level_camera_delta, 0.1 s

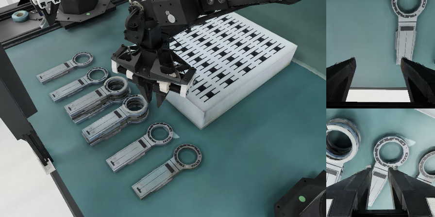R -23 415 367, 1 100 0, 89 0 -46, 16. L -293 375 611, 0 100 1, 61 0 -79, 49. Camera 510, -1 77 64, 100 1 0

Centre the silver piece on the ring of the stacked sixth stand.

R526477433500498501499 L500500500500500500501
